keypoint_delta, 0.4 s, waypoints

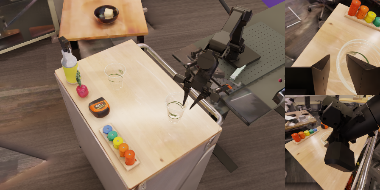R 176 795 621, -44 70 -56, -85 -14 50, 25. Camera 920, 0 76 65, 100 0 0

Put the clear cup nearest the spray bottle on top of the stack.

R502463528504499496496498501
